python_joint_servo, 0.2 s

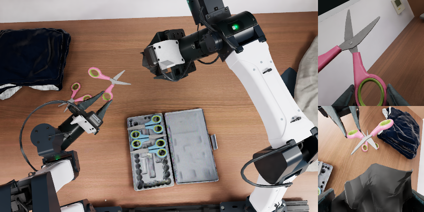R joints 24 110 121 -71 -42 -84, 360 33 327, 6 77 -63, 85 29 44, 68. L joints 13 84 14 74 60 28, 317 175 214, 69 -72 4, -60 -60 -52, 30. Camera 29 33 896, 36 -1 -93, -4 -100 0
right.servo_j([0.415, 1.928, 2.120, -1.232, -0.741, -1.466])
right.gripper.move(0.068)
left.servo_j([0.227, 1.462, 0.247, 1.298, 1.045, 0.487])
left.gripper.move(0.030)

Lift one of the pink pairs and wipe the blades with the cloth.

right.servo_j([0.413, 1.958, 2.131, -1.239, -0.719, -1.472])
right.gripper.move(0.028)
left.servo_j([0.227, 1.462, 0.247, 1.298, 1.046, 0.487])
left.gripper.move(0.000)
